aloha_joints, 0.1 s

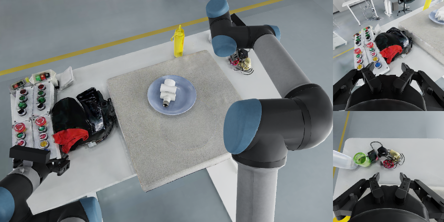R joints -198 -44 57 -113 -113 66, 793 -475 106, 3 -42 -91, -100 -5 -1, 65. L joints -183 -82 129 -181 -100 25, 575 314 131, 68 -21 -70, -46 -87 -19, 85. Camera 178 64 845, 49 -19 -85, -36 -93 0
[-3.195, -1.432, 2.244, -3.159, -1.746, 0.444, 1.00, -3.463, -0.776, 1.001, -1.969, -1.971, 1.159, 0.76]

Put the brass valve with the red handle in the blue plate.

[-3.176, -1.423, 2.258, -3.192, -1.756, 0.476, 1.00, -3.454, -0.666, 0.849, -1.861, -2.080, 1.343, 0.76]
